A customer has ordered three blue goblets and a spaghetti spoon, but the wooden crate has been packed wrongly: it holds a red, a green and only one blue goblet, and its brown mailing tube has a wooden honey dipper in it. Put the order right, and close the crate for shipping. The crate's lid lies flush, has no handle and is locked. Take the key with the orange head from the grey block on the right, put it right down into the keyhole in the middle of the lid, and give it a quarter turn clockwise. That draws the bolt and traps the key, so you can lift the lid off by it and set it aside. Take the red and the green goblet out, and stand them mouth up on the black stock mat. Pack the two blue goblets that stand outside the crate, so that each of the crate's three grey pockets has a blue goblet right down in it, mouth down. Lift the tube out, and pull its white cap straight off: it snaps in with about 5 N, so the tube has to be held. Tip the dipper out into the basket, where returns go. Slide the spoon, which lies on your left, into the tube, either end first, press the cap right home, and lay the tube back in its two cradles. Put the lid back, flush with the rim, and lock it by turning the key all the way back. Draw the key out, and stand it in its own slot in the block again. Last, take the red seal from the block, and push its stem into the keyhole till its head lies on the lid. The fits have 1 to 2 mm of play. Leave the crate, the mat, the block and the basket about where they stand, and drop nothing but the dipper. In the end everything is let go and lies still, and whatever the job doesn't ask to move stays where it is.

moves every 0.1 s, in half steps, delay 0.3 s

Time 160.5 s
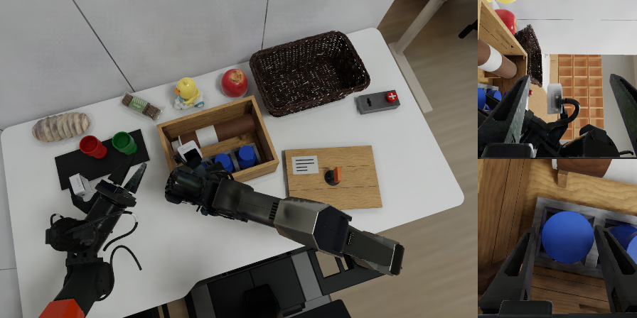C575 R474700298470579554587499550047 L448662296547501588500400501068

R523452493504480501515
R530470516505474497508
R535480535508470496500
R539486542508468494500
R539486542506468494500
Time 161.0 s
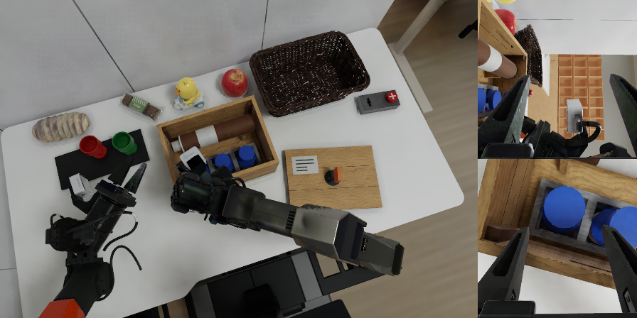C575 R478691294464578551578495562061 L448662296547501588500400501068

R536486543508468496500
R536486545508470496500
R538490544506470496500
R536488543508470496500
R538490544508470494500
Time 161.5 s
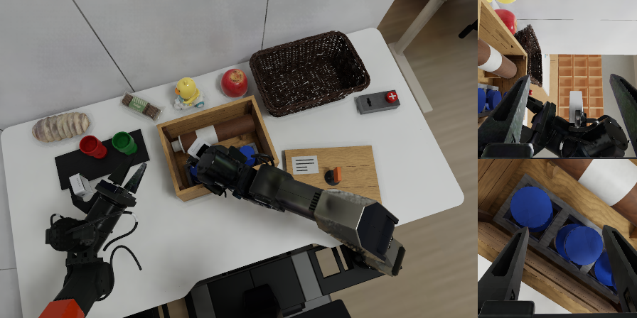C575 R485691302454578542553486584061 L448662296547501588500400501068

R536490543508468494500
R534492543506468494500
R536496543506470494500
R533496547506470494500
R536500545506470494500
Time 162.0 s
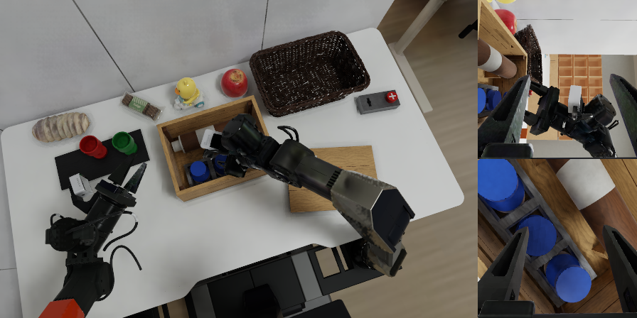C575 R491690310447579530522478595061 L448662296547501588500400501068

R533502547506470494500
R531502542504474493500
R521502532501484496500
R518502527501488496500
R518504523503486497500
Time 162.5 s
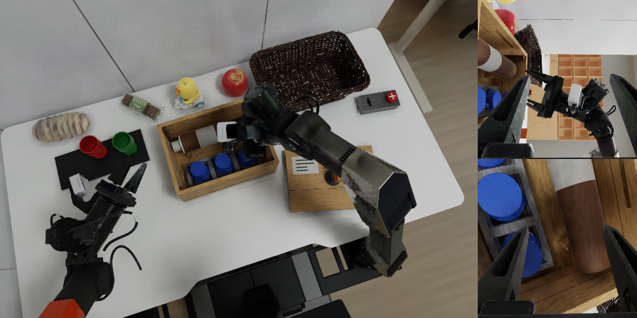C575 R498688318444581519491471595061 L448662296547501588500400501068

R515502524503488497500
R515502520501490496500
R511502516501490498500
R513502517503490499500
R515502520503490497500
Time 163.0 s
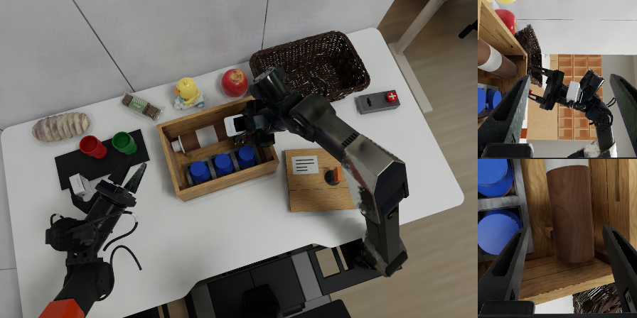C575 R501688322444582514478470593061 L448662296547501588500400501068

R511500516501494498500
R506502513
R504504506
R505502504
R505500504
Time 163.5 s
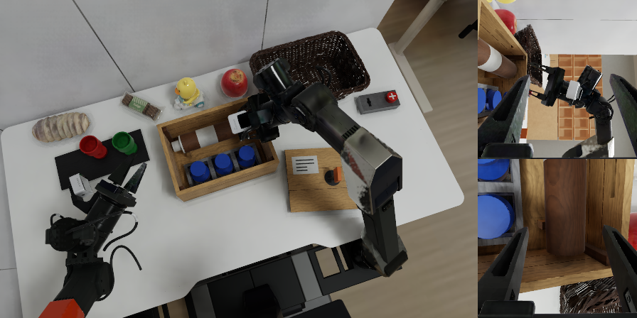C575 R503688325445583511471469590061 L448662296547501588500400501068

R505500504
R503500503
hold
hold
hold
R494506500
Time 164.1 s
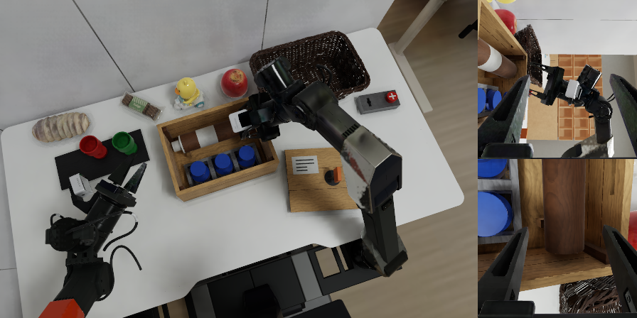C575 R503689325445583511471469590061 L448662296547501588500400501068

R487514500
R479530501
R468544500497498501500
R466550500
R471548499
R480532498
R480526496
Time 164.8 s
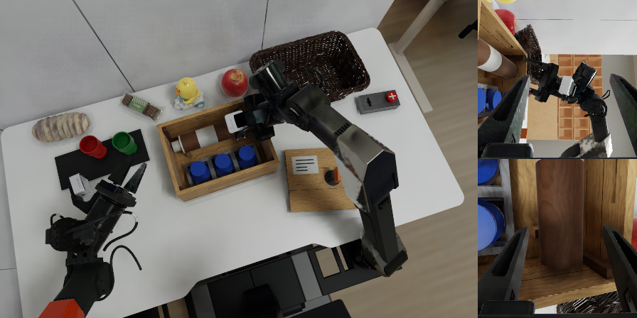C575 R499695327443582511471468590061 L448662296547501588500400501068

R480522498
R482522496
R485522495
R487518496
R486516498
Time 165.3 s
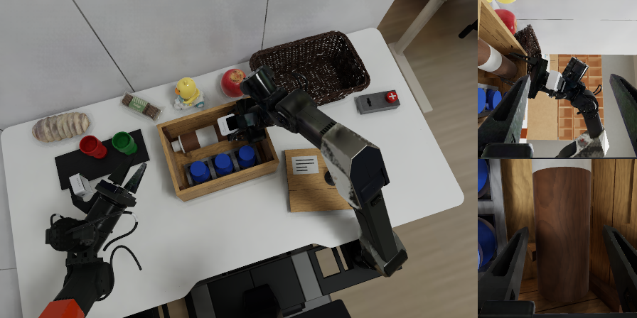C575 R495700327443582510471469590061 L448662296547501588500400501068

R486516498
R489512496
R489510496
R489510496
R491508497500500500460
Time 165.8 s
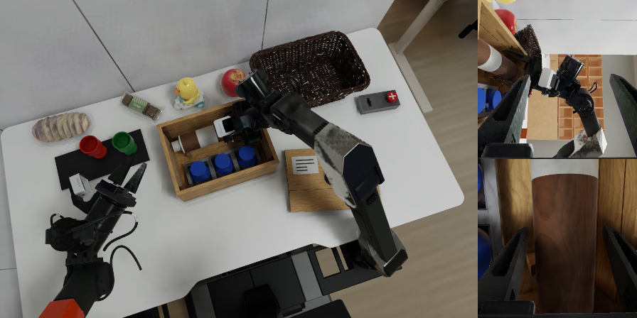C575 R493704327443582509471469590061 L448662296547501588500400501068

R493506496500500500460
R494502498502500501460
R494502498500500500460
R494502498501500498460
R496504499
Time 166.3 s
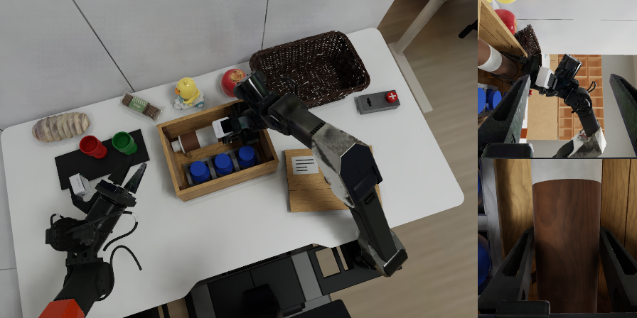C575 R492705327443582509471469590049 L448662296547501588500400501068

R496504499
R496504499
R496502499
hold
hold
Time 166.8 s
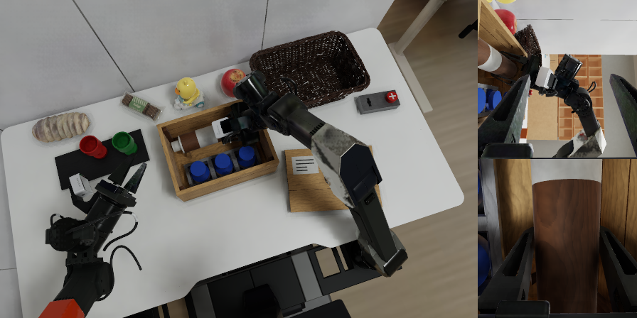C575 R492705327443582510471469590049 L448662296547501588500400501068

hold
R500492500 L501490498500500506480
R502482501 L504480495500502513480
R502456501511500506490 L505458491498502525489
R500428500524500510490 L506442487497502535500
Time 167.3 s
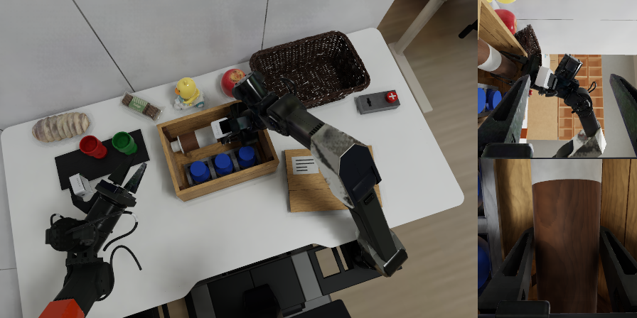C575 R491704327444582509470469590049 L448663296547503588502400503060

R500400500535500514490 L509428486498502537500
R499378497542498520490 L509428486498502537500
R499382485536500526490 L509434486494502536500
R499398472528502530490 L508436488494502536500
R497418457517504537490 L508436488496502537500
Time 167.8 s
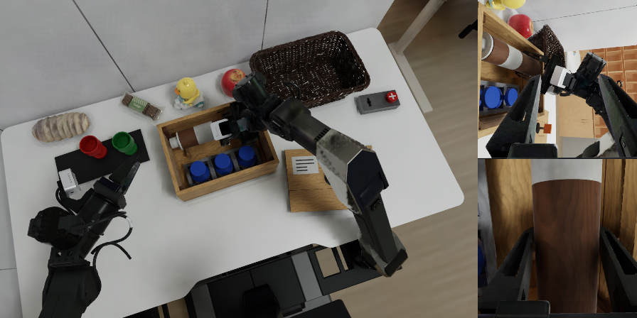C575 R491695328441577524473453584049 L449653293545521587531405507049

R495430446507504542490 L510438489496504537500
R496438442505504542490 L518458495496502526500
R496438442507504542490 L524482504497502516500
R496440442507504542490 L523504506498502508500
R497446446506502540490 L517512506
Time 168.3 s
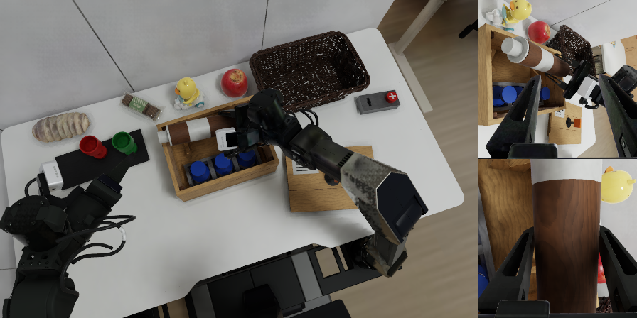C575 R488681321424554536493439579049 L451639290537537585558419510049

R500456460506500527490 L511508504
R502462469505502523490 L506504502
R500462475505502523490 L502504501
R498464474504500520490 L500504500
R501466477503502518490 L500504500
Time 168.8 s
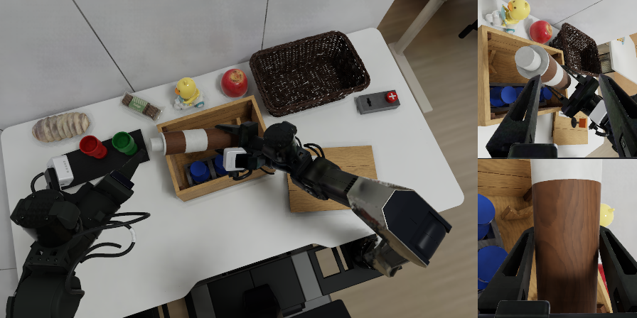C575 R486675311414531540513438577049 L454640291536539585562422510049

R502466482505502516490
R502470486504500512490
R502472486503500511490
R502470486503500516490
R501468484505500516490
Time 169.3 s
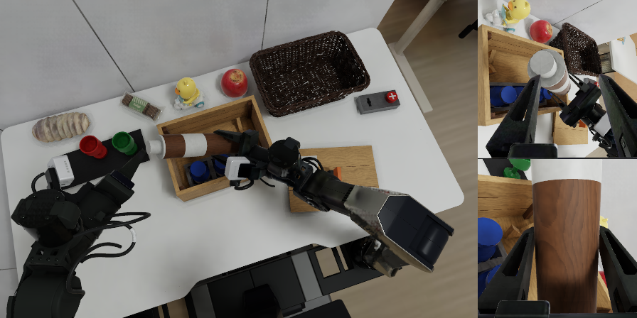C575 R485672307411521541521439576049 L454640291536539584561422510049

R504474489503500509490
R504478493503500505490
R505476497503500505490
R505476497503500505490
R505476497503500505490
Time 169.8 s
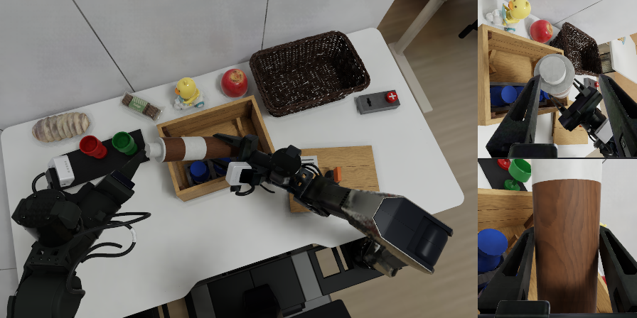C575 R485671305411516542525440576049 L454640291536539584561422510049

R505476497503500505490
R505480497
R503486499
R500492500
hold
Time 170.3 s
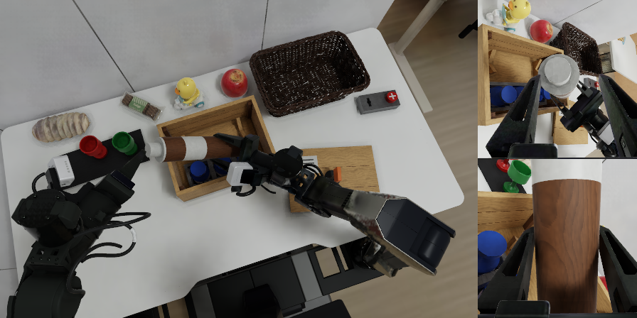C575 R485669304410514542526440575049 L454640291536539584561422510049

hold
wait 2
L503504505
L505508510501500498500
L510514520499502496500
L513520525
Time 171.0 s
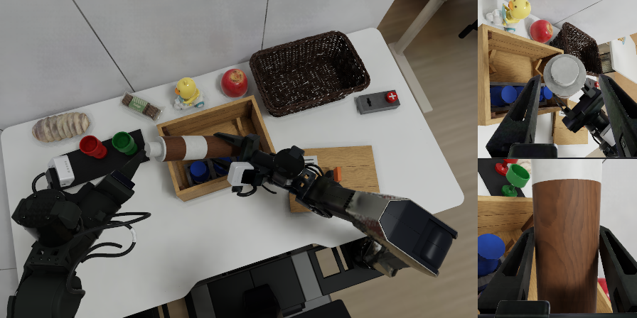C575 R485668304410514542526440575049 L454640291536539585561422510049

L511518523
L512516514499502497493
L511510510501500498493
L510512508
L512512508
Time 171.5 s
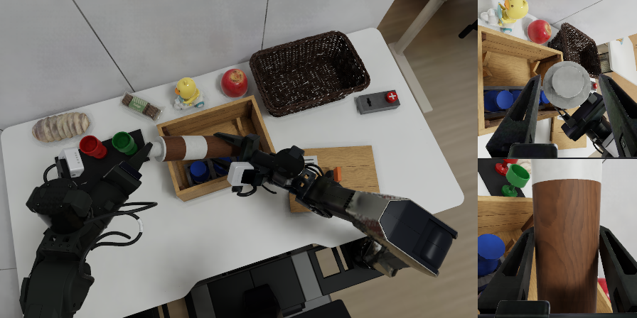C575 R485668304410514542526440575049 L457643296538538584559420509046

L506508506
L509508505
L509508503
L508508502500502500460
L504504501500502500460
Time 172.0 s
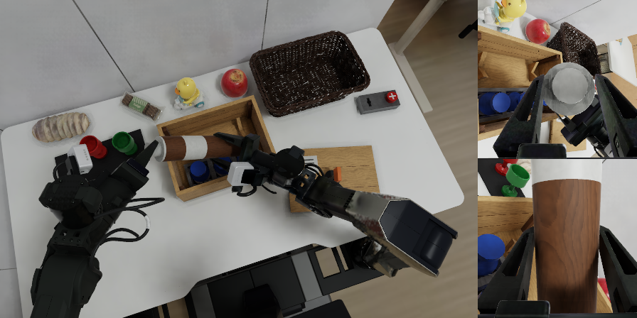C575 R485668304410514542526440575049 L459645297538538585559420509042

L500502500500500500472
L500500500500500500473
L502500501498500499473
hold
hold
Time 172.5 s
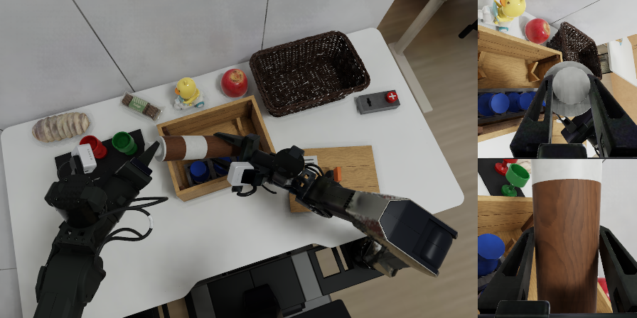C575 R485668304410514542526440575049 L460646298538538585559420509028

hold
hold
hold
L497496497
L493492496502502501490
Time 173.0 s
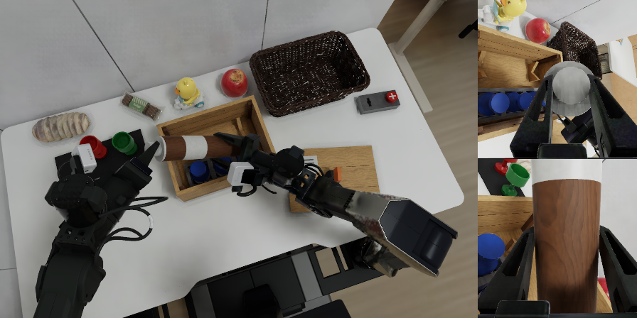C575 R485668304411514542526440575049 L460646298538538584559420510028

L487488496
L484484492
L472476491
L461470491
R503504503 L458470494502494501490
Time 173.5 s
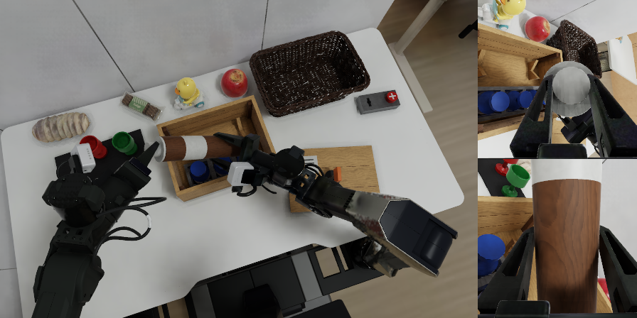C575 R485668304410513542526440575049 L459646297539539583559420509028

R503504503 L460472493504494501490
R502504501 L478478495
L489484496
L496488499
L496490499
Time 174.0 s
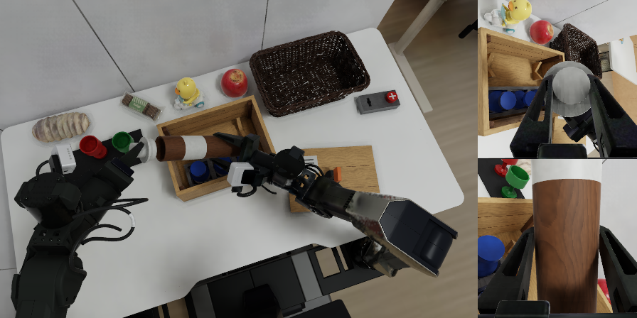C575 R485668304410513542527439575049 L453642296538540583559420511028

L496490499
L497492497
L497494497
L498496499
hold
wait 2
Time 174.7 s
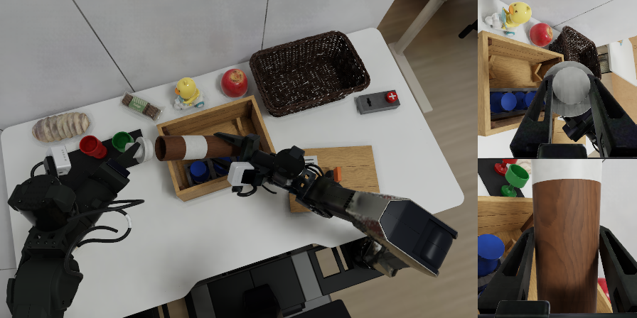C575 R485668304410513542527439575049 L452641296538539584559420510028

hold
R517500512503502497490 L497512503500502506490
R534502524506504494490 L496526507500504513490
R553498536509508490490 L493540508498504518490
R563496540510508489490 L491550508495504522490
R568492543512510489490 L489552509497506522490
R547490530509508492490 L492538506496504513490
R546492528509506492490 L492540504496504513490
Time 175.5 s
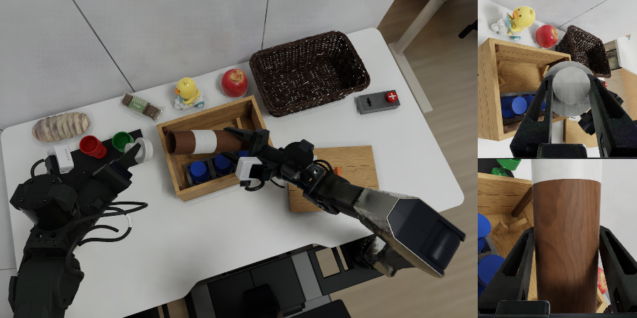C575 R494669310413518546524434571049 L451645296536541583569428505028

R555494533512506489490 L492544504498506520490
R567494545512510489490 L489552503497506522490
R549494531508508494490 L493538502495504515490
R547492530509508492490 L491540501495504515490
R554494535510508489490 L491546501496508520490
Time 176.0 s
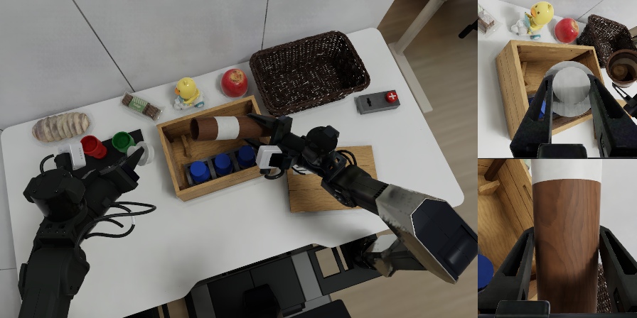C575 R507669318418522553522426564049 L450654297534547581581441500028

R565490545512510489490 L490554499495508522490
R548488533511508493490 L492540499496504513490
R548492533509508492490 L492538498496504513490
R554494535512508489490 L490544499498508520490
R565494545512510489490 L491552497495510522490
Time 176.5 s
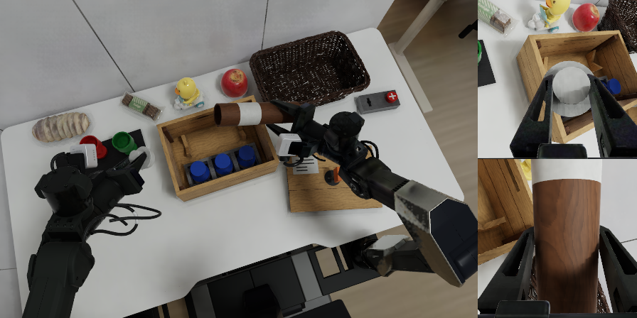C575 R519668326424524560520420557049 L448663298532553579588453496028

R547494530509508492490 L492540498494506513490
R548494533509508492490 L493538496496506513490
R555496537510508489490 L489542494496508520490
R567498545511510487490 L490550492495510522490
R546500534507508492490 L494538494496506513490
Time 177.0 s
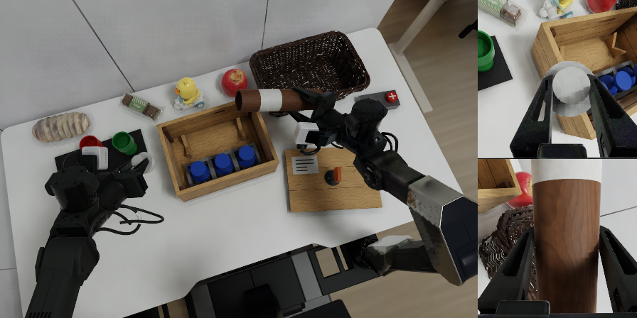C575 R531668334429526566515414549049 L446670297529558576594468488028

R548502535507508492490 L492540491494506513490
R555504539510506489490 L490544491496510520490
R567504547510510489490 L489548490495512522490
R548504535505508491490 L492538491494508513490
R548504535505508491490 L494538492494506511490
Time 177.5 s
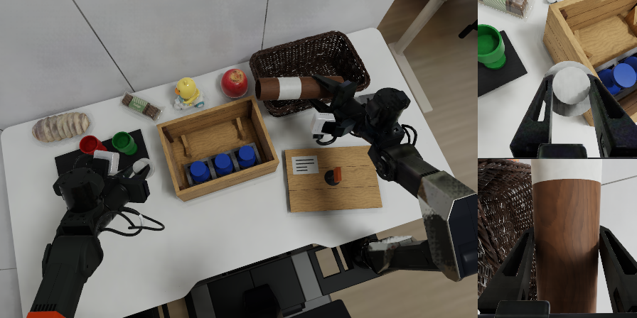C575 R545667342436525572509409540049 L444679296526563573597484480028

R553502538510508489490 L492542491496508513490
R567504545511510487490 L493548489493508515490
R546506532505506491490 L494538492494504511490
R548504535505508491490 L496538492496504505490
R555502539510506489490 L498542493496504505490
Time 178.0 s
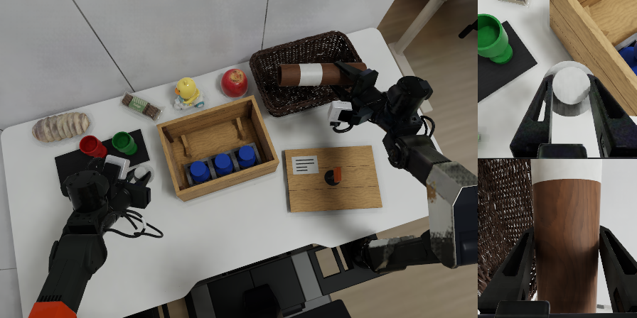C575 R558666351444525579503405532049 L443687294524568569596495472028

R567502547511508487490 L496550492496502505490
R548506535507508492490 L498538493
R546504534504508487490 L501548492
R553500538507508477490 L499560496
R543496531506506483490 L500550494
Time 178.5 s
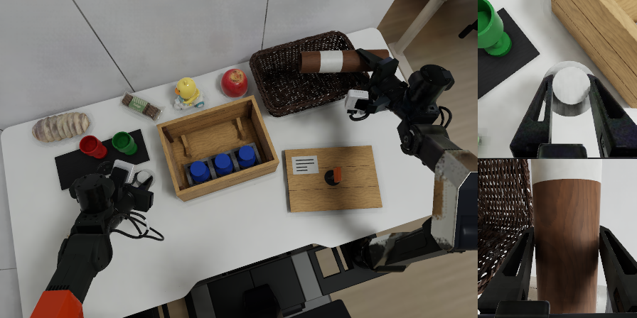C575 R571666359451524584497403525049 L442695293523570568595499469028

R522492518502504480490 L501548492493500502490
R504486512502502469490 L501546496
R491472508502500463490 L502542494
R477468505500496462490 L501540492
R468468502500496460490 L502526494
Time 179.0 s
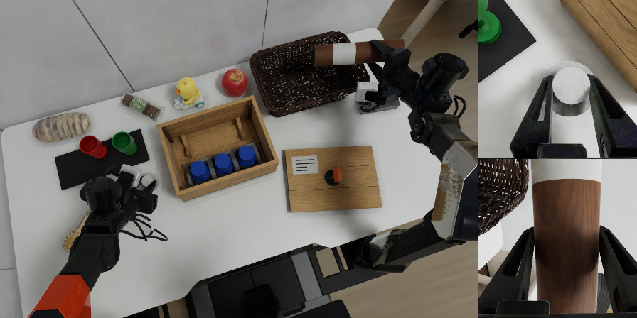C575 R579666364461531587477405523049 L442704294522569569595500470028

R465470503500496460490 L502518494
R460474501498496461490 L501512496
R461478504499496464490 L502508494
R467488504501494477490 L501508496
R472498503499496483490 L501508496
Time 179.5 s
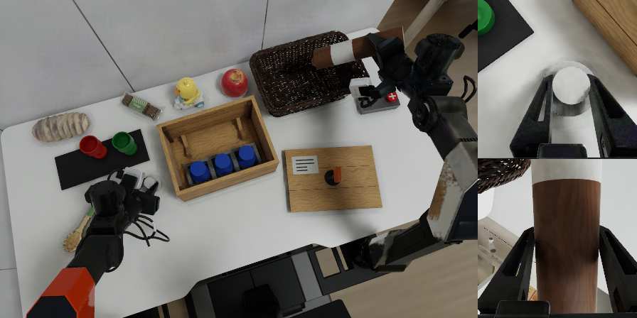C575 R576659364475544586446420525049 L442709293522570568595500470028

R476502503496498480490 L502508494
R472498503497496482490 L501506496
R473496504499496483490
R480502504498498487490
R478502503497496489490
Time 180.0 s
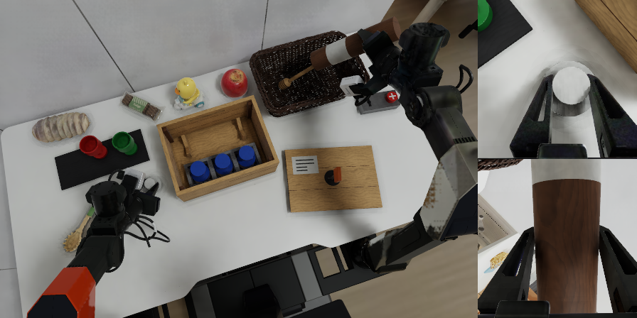C575 R571656364483548586432431525049 L442710293522571567595500470028

R478502503499496485490
R480502504499498489490
R484504503
R491506501
R493506502
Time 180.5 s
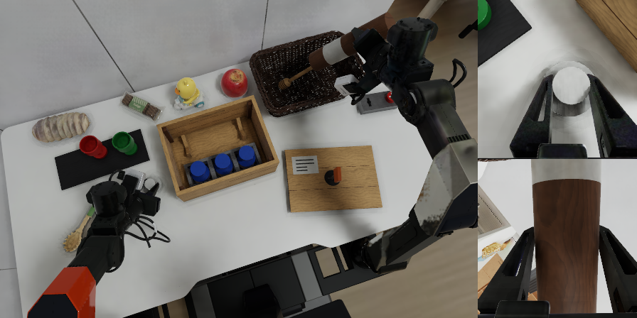C575 R568655365488550585425439525049 L442710293522571567595500470028

R493506502
R493506502
R494504500
R496502501
hold
hold
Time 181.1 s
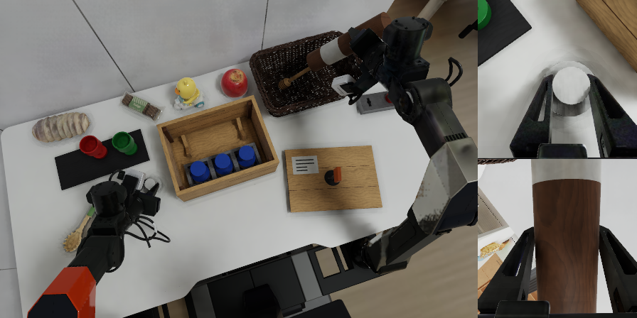C575 R567656365487551585424440525049 L442710293522571567595500470028

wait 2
R507492498 L500500500501500498519
R515484499 L500498500501500498519
R529466501 L500500500500500500516
R542454501
R547446503 L499488497
R548446501 L498476493
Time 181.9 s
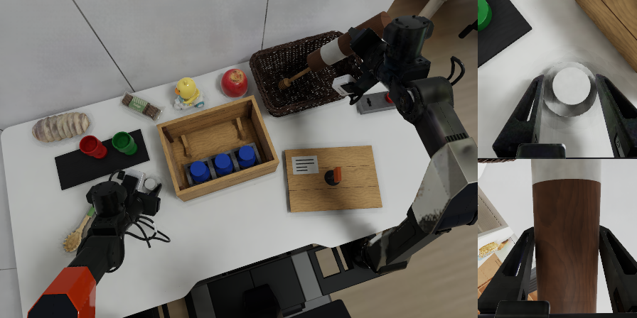C575 R568653364487552584423441525049 L442710293522570568595500470045

R522462490499500510490 L494456487
R494478479494500519490 L492436487
R464498467487498525490 L478444495499500504500
R445506461487496527490 L467462504493500508500
R449510464489494522490 L470478507494498506500
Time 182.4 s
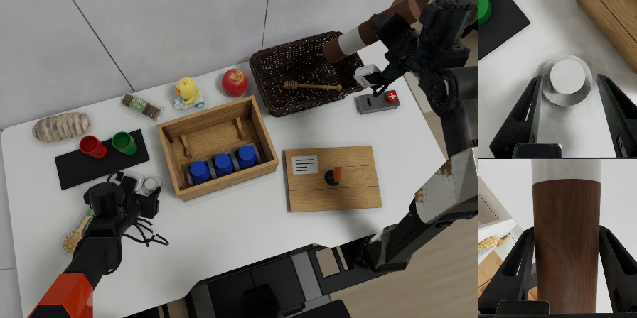C575 R574644362484553583427437526049 L442705290522572566595499470046

R448504460491494522490 L460494512487498508488
R443502456489496528490 L446506516477500513488
R451500463493496523490 L449506519481498513493
R449500462493494521490 L449504513480500510500
R445504457489496526490 L442506504475502511500
